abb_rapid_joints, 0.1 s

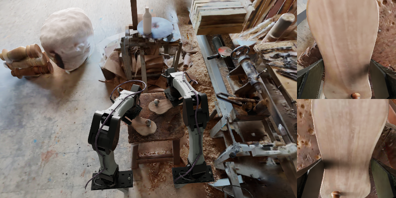R joints 8 126 103 -63 13 77, 426 -151 47, 9 -21 -97, -93 -37 0, 75. L joints -20 107 75 -55 -12 -73, 319 96 51, 12 19 -97, 80 -60 -2, 74. Camera -118 26 952, 54 -3 -84, -6 -100 0
T_ROB_R: MoveAbsJ [8.4,126.2,102.9,-63.5,12.8,76.6], vmax, fine, tool0;
T_ROB_R: g_MoveTo 75.0;
T_ROB_L: MoveAbsJ [-20.3,106.9,75.2,-55.4,-12.4,-72.8], vmax, fine, tool0;
T_ROB_L: g_MoveTo 73.9;

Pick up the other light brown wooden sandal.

T_ROB_R: MoveAbsJ [7.2,126.6,105.0,-68.3,13.5,87.7], vmax, fine, tool0;
T_ROB_R: g_MoveTo 34.6;
T_ROB_L: MoveAbsJ [-21.7,109.8,78.0,-56.5,-12.4,-77.3], vmax, fine, tool0;
T_ROB_L: g_MoveTo 33.2;
